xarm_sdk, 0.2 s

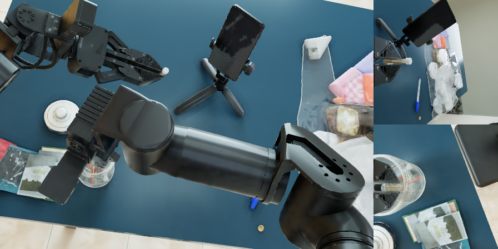R 385 92 55, 9 7 -99, 36 93 10, 12. L 523 -5 203, 7 -91 -41, -99 -1 -15, 7. Camera 123 -1 868, 41 -10 -90, 10 -98 16
right.set_servo_cartesian([385.4, 92.4, 55.0, 174.5, 3.3, 158.6])
right.set_gripper_position(99)
left.set_servo_cartesian([523.1, -5.0, 203.0, -159.5, -64.0, -108.0])
left.set_gripper_position(57)

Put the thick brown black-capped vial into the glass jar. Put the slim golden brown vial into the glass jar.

right.set_servo_cartesian([383.6, 92.6, 51.9, 174.7, 2.9, 159.1])
right.set_gripper_position(223)
left.set_servo_cartesian([523.1, -5.0, 203.0, -159.5, -64.1, -108.1])
left.set_gripper_position(0)
